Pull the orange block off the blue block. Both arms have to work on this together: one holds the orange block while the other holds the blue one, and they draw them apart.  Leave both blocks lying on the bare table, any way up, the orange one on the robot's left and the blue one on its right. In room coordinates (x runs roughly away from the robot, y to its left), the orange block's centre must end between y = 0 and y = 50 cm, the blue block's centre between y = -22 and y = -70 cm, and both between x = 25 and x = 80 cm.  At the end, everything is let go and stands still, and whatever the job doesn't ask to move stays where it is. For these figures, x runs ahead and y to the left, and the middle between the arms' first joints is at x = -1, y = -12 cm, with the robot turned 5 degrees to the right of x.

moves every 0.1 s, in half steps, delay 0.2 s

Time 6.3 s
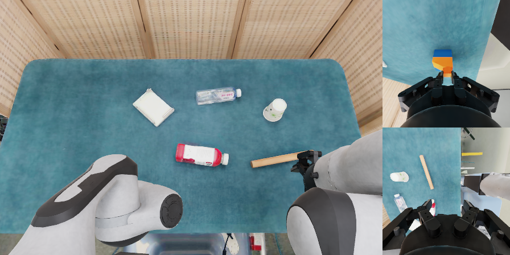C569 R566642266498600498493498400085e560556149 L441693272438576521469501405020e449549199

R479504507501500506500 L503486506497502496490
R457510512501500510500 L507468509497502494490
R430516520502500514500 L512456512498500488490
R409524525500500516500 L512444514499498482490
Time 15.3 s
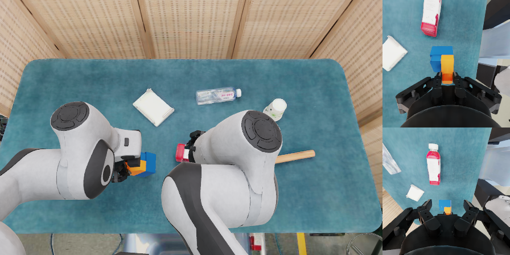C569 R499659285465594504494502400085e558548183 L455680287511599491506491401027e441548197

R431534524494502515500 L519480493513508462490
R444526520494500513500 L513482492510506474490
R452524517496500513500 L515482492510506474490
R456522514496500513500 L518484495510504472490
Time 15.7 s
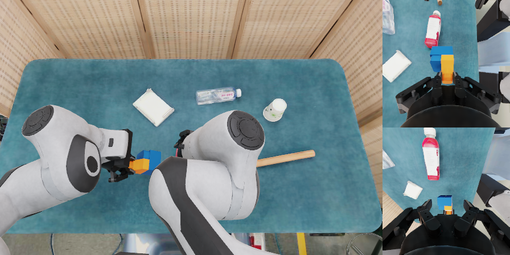C569 R492664286461592504492501400085e556548190 L459679287531595494501493400027e438548196

R457522512496500513500 L520484495510506470490
R457522512496500513500 L514488498510504472490
R457524512496502515500 L514490500510504472490
R457526512496502517500 L517492504510504470490
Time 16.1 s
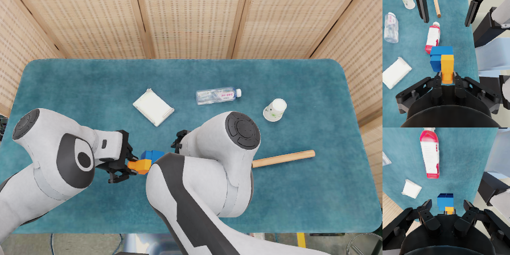C569 R490666287459591503492500400085e554549193 L461678286542590494498495400027e437548196

R461522512496502513500 L513496504509504477490
R465520511495500511500 L509498507507504481490
R467516511495500509500 L507498509508504485490
R467512511497500508500 L506496511508502487490
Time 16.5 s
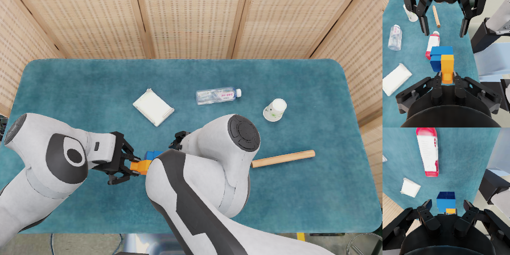C569 R488668287455589504492500400085e554549194 L463677286552585495496496400027e436548197

R469510511497500507500 L504494514509502491490
R469510511497500507500 L504494514507500493490
R469510511497500507500 L504494512507500493490
R469510511497500507500 L504494512507500493490
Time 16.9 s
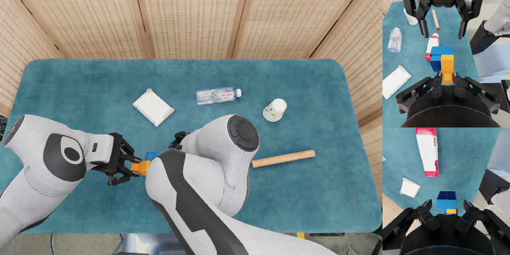C569 R488668287455589503492500400085e553549195 L464678285555583494495497400027e436548198

R471510510497502507500 L502494512507500495490
R471510510497502507500 L502494512507500495490
R471510510497502507500 L502494512507500495490
R471510510495500507500 L502494512507500495490
R471510510495500507500 L500494512507500495490
R473510510497500507500 L500494512507500495490
R477508509497500507500 L499496510507500495490
R481506507497500507500 L499496508505500495490
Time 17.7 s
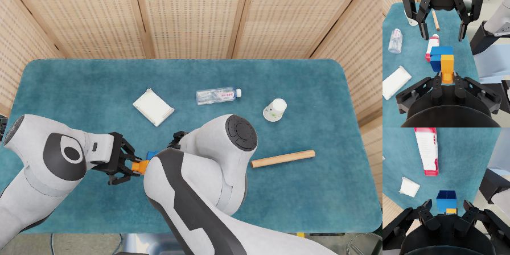C569 R487669288455589503492499400085e553549196 L464677286556583494495497400027e436548199

R483506507 L499498508505500495490
R483506507 L499498508506500497490
R483506507 L499498508506500497490
R483506507 L499498508506500497490
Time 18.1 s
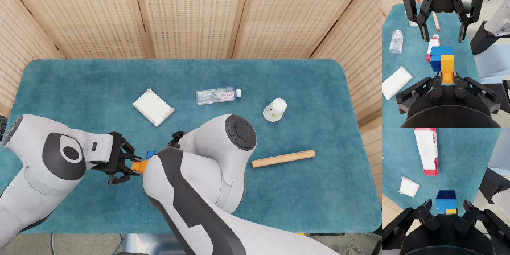C569 R486669288454589503492499400085e553549197 L464677286556582495495498400028e436548199

R483506507 L499498508506500497490
R487506508 L499498508506500497490
R491504507 L499498506
R497502507 L497500505
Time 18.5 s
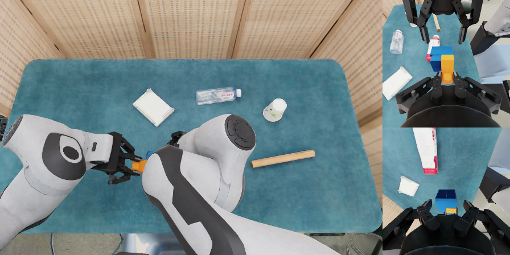C569 R485669288453588502492498400085e553550197 L464677286557582495494498400028e436548199

L496500503
L496500503
L496500503
L496500503
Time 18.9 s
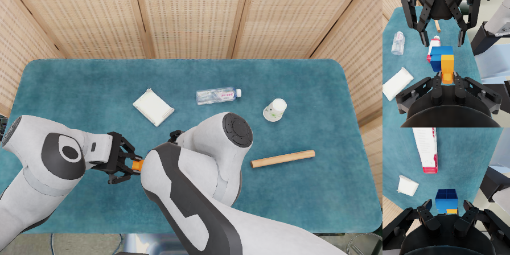C569 R484670289452588502492498400085e552550199 L464677287558582496494499400028e436548199

L496500503
hold
hold
R493514497
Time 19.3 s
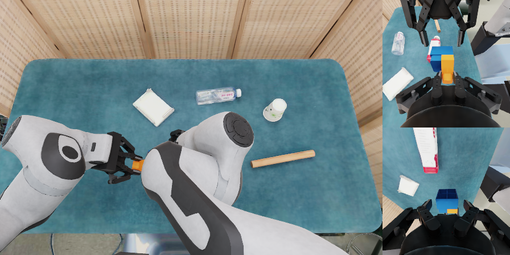C569 R484670289452588502492498400085e552550199 L464677287558582496494500400028e436548199

R490526497500498498500
R490528497
R490536501
R489536506
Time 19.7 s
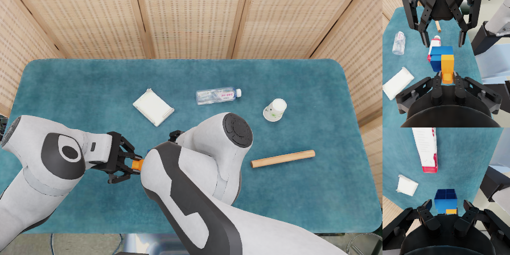C569 R483671288452588501492497400085e552550200 L464677287558582497494500400028e436548199

R489534508
R489530508504500497500
R489526508
R489524506
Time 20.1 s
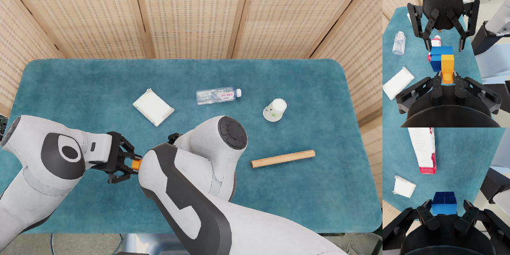C569 R483675288452588501493497400085e550551202 L464677287557582497495500400028e436548199

R487522506
R488520504
R488518504
R491512505
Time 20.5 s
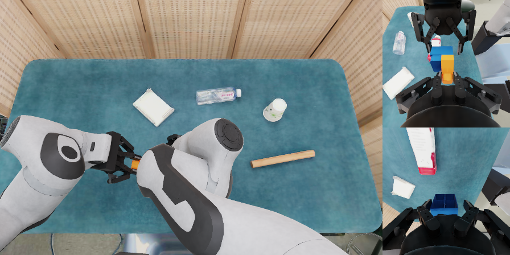C569 R482678288453588501493497400085e549552205 L464677287557582497495500400028e436548199

R493508505
R495506505
R495504505
R495504505
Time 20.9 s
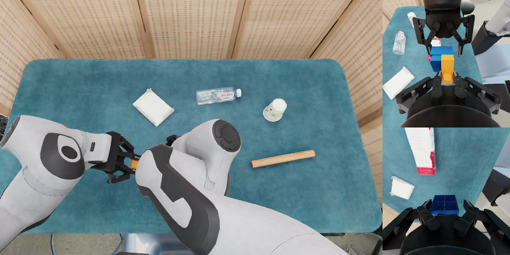C569 R481680288453588501493497400085e548552206 L464677287557582497495500400028e436548199

R494504503
R494504503
R494504503
R494504503
R494504503
R496504503
R498504502
R503502504
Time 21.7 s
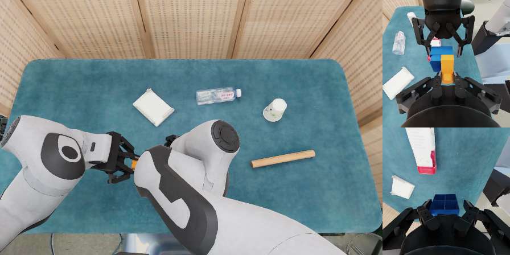C569 R481680288453588502493498400085e548552207 L464677287557582497495500400028e436548199

R505500503
R505498503
R503498504
R503498504
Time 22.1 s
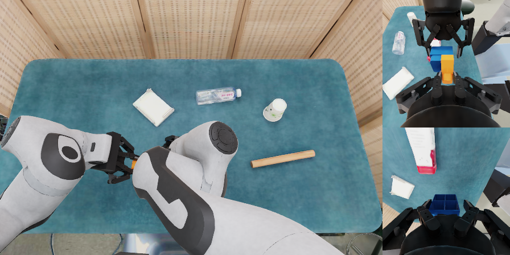C569 R480680288453588502493499400085e548553207 L464677287557582497495500400028e436548199

hold
hold
hold
hold
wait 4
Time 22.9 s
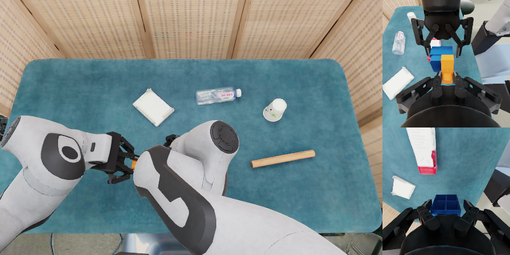C569 R480680289453588502493499400085e548553207 L464677287557582497495500400028e436548199

R492502501
R485504506
R487504506500498500460
R491504505500498500460
R496504503500500498460
R498502502500500498460
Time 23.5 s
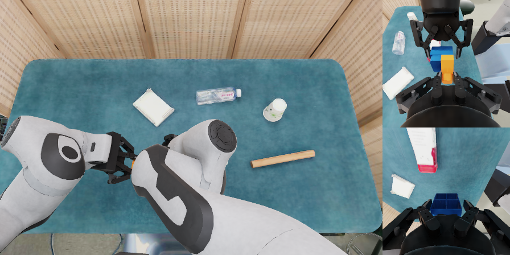C569 R479680289453588502493499400085e547553208 L464677287557582497495500400028e436548199

R500502498500500498460
R500502498500500498460
R500502498500500498460
hold
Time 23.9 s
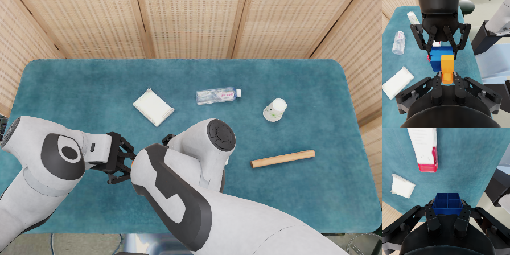C569 R479680290453588502493499400061e547553209 L464677287557582497495500400028e436548199

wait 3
R504502497 L498498500
R510504497 L492496501
R520506497 L482494503
R528510496 L474490502
R542512496 L460488504
R556516494 L448484503
R577520491 L432482506
R597524488 L419482510
R616520479499500494490 L421492513499500496490
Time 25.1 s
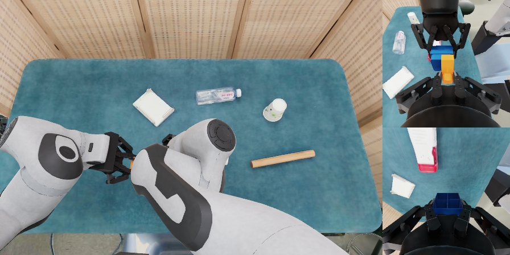C569 R479681290453588502493499400061e547553209 L462677287558582497495500400028e436548199

R617506469501498490490 L436504515499502494490
R594490464501498490490 L455514511497504494490
R592478454502496486490 L466528515495504495490
R596472448502496484490 L471540520493504493490
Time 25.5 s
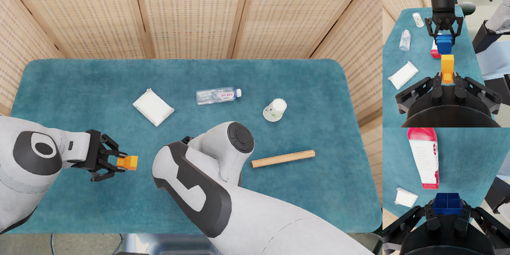C569 R492686290456590502492498400061e549553209 L453675289559581500497502400028e434548198

R593472446500498484490 L473546524493504493490
R601474443498500484490 L473552526493502491490
R605474440498500484490 L476556528492502489490
R601476443498500484490 L477552525492502489490
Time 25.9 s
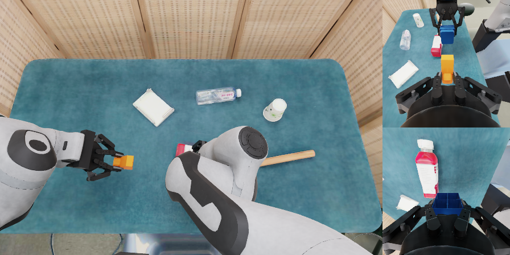C569 R504686286464593502494500400061e553551203 L450677290561579499495503400028e434549203

R603476443498500484490 L479554525492502489490
R605478440499500482490 L479556523494500489490
R597478444500502484490 L481554521494500489490
R599486443500502484490 L482556519494500489490
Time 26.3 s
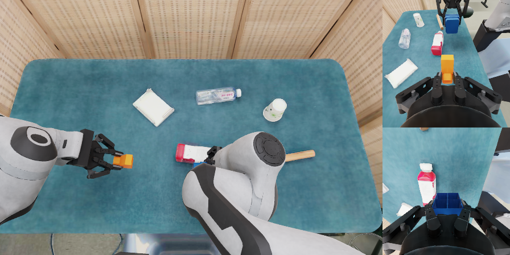C569 R515685282471596501494499400061e556549196 L448682291564577498495502400028e433550211

R601492441497502482490 L484558516494502489490
R595496444497502482490 L484554516494502489490
R587518447497502482490 L486558516494502489490
R578540452499502482490 L486560516494500489490
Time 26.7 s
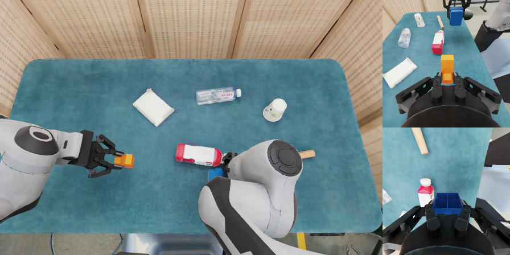C569 R528684277479598501494500400061e558548189 L447688293568574498495502400028e432553218

R565548458500502484490 L486558514495500491490
R548566469501500482490 L488560512496500488490
R531582477499500480490 L489562510496502488490
R520580485499500482490 L491556509496502488490
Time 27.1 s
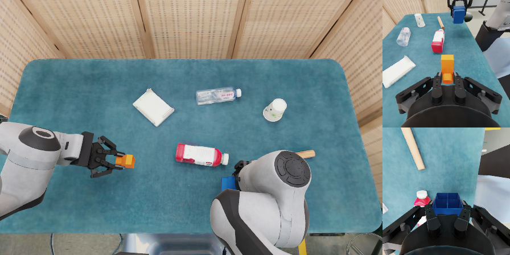C569 R539689271487599500494500400061e558548188 L447694294571570497495501400028e430556227

R512584488497502482490 L491564509494502489490
R511584492498502484490 L494570511494500487490
R509572495498502488490 L494572511494500489490
R508562499 L493572509495500493490
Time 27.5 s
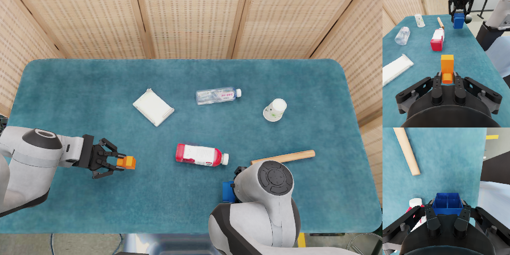C569 R541700269497600501494501400061e557549198 L446700294574567497495501400028e428560233

R507546503 L493564507495502495490
R507532505 L495552509
R509520507 L495540509
R513512506 L495532509
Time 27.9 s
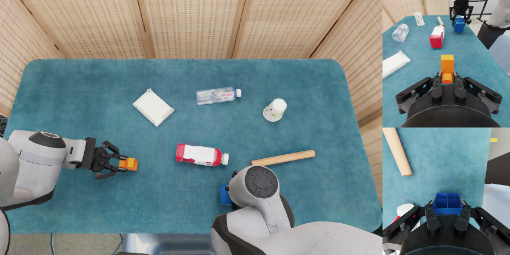C569 R541709268501600500494500400061e557552209 L446707294576565496495501400028e427564240

R513506504500502500524 L493526507498500498527
R512506502500502500524 L493524505498500498527
R512506502500502500524 L493524505498500498527
R512506502500502500520 L493524505498500498522
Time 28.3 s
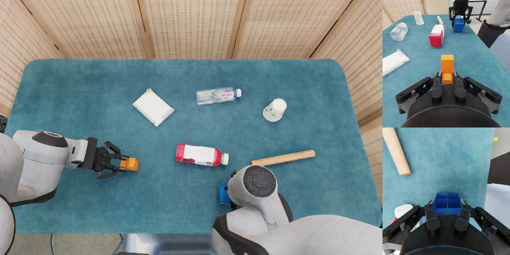C569 R541710269500600500494500400063e557553212 L446709294577564496494500400031e426566242

R512504502500502500507 L493524505498500498509
R512504502 L493524505
R512502502 L493524505
R512502502 L494522503
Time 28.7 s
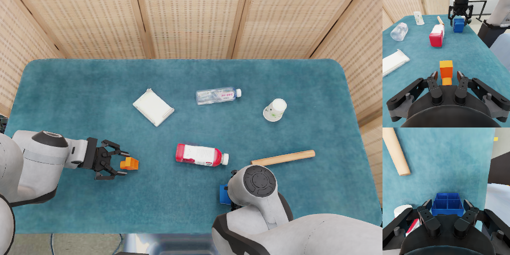C569 R541711269500600500494500400085e557553213 L446709294577564496494501400055e426566242

R512502502 L496516503
R512502502 L498508502
R512502500
R510502501 L502496502
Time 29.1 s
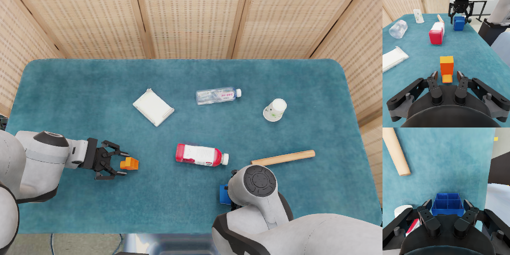C569 R541711269500600500494500400085e557553213 L445712295577564496494500400055e425568244

R508480501 L494478501
R506458499 L486460500
R506434499 L478444499
R505412495 L471430498
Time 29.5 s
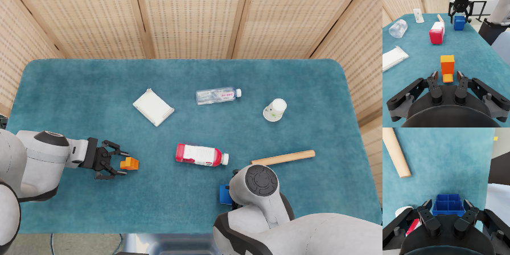C569 R542711269500600500493500400085e557553212 L445712295577564496495500400055e425568245

R505404493 L467420493
R505404489 L466416489
R502422486 L474426486495500505500
R499442482 L481438482495500505500
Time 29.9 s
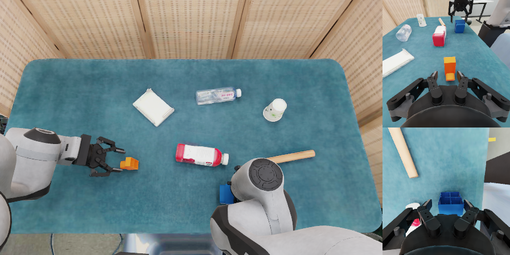C569 R542702271500600499492499400085e557551204 L442707297578562497495502400055e424567242

R497464478 L491454479493500505500
R496480474 L496468474492502503500
R494488473 L498474472492502503500
R494490473 L498478472492502503500
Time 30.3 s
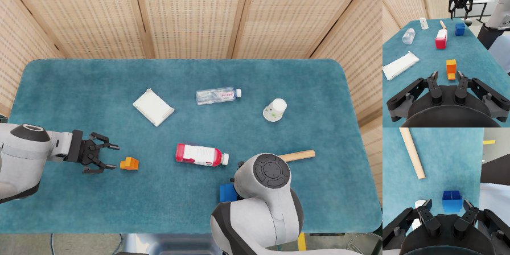C569 R543695272501600501492501400085e557549194 L439701299578563498495503400055e424564239

R494490475 L498478474493500505500
R494490475 L498478474493500505500
R495488479 L498478474493500505500
R495488482 L498478474493500505500
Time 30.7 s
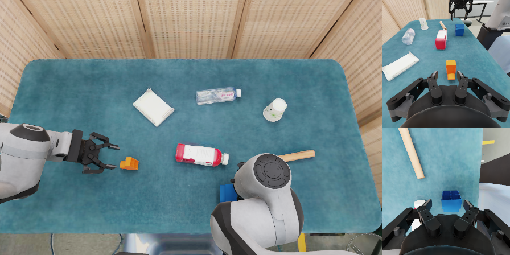C569 R543695271501600500492500400085e557549194 L439701299578562498495503400055e424564238

R495488482 L498478474493500505500
R496490484 L499478476494500503500
R497490482 L500480484
R498490484 L501486490
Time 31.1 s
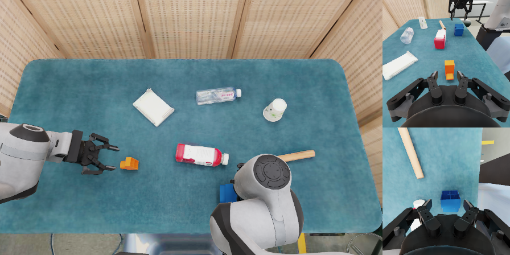C569 R543695271501600500493500400085e557549193 L439700297577563496495500400055e424563237

R498490484 L501492494
R496490484 L501496496
R496490484 L502498498
R496490484
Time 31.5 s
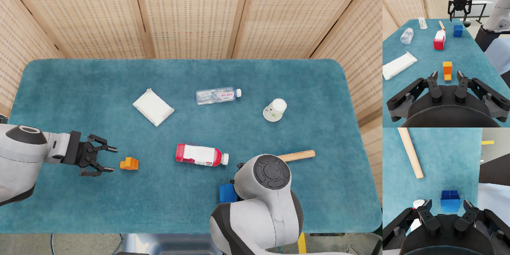C569 R543695271501600500493500400085e557549193 L438698296577563496495500400055e424561235

R498490484
R498490484
R498490486
R498490488
R498492488
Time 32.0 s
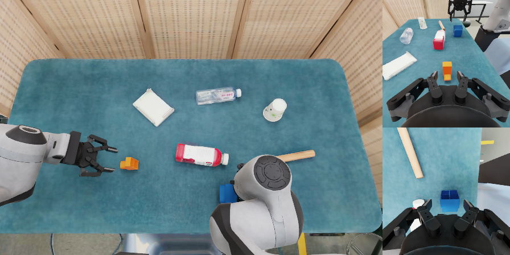C569 R543695270501600500493500400085e557549193 L438698295577563496495500400055e424561235

R499492490
R499494492
R499496494
R499496494
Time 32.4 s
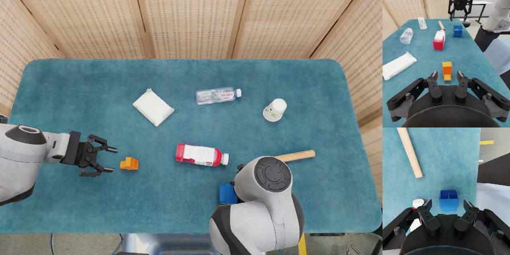C569 R543694270501600500493500400085e557548191 L438698295577563496495500400055e424561235

R499496494
R499496494
R499496494
R499496494
R499496496
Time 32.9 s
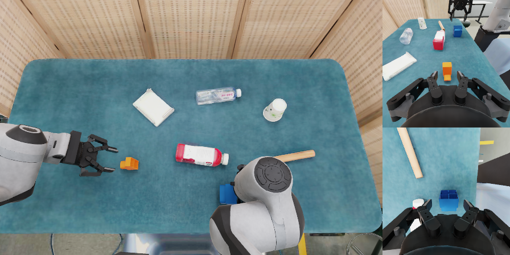C569 R543694270501600500493500400085e557548191 L439698295577564496495499400055e425561235

R499498496
hold
hold
hold
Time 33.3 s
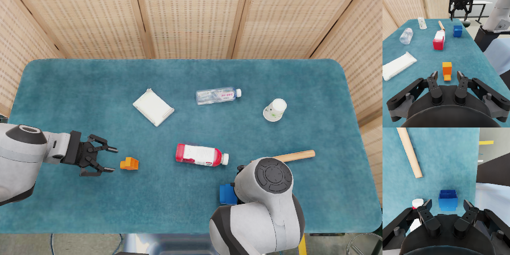C569 R543694269500600500493500400085e557548190 L439698295577564496495499400055e425561235

hold
hold
hold
hold
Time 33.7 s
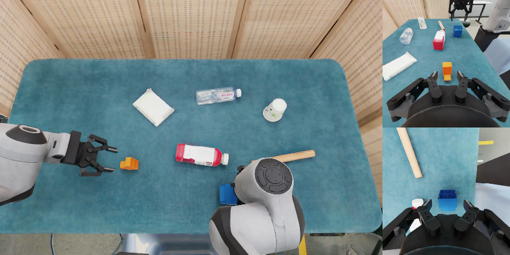C569 R543694269500600500493500400085e557548190 L439698295577564496495499400055e425561235

done
